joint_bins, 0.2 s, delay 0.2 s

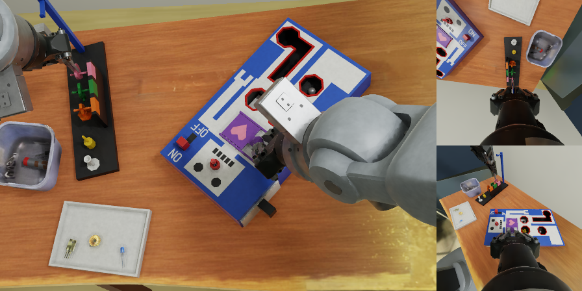R joints 19 46 -97 104 86 -18 11, 467 -78 62, 36 44 -82, 78 -63 0, 14. L joints -15 -45 77 -93 40 -9 61, 586 218 108, 41 10 -91, -24 97 0, 14. Camera 152 -199 850, 36 21 -91, 8 -98 -19

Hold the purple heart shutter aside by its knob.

127 129 129 128 130 128 130 74 128 127 128 128 127 130 129 72
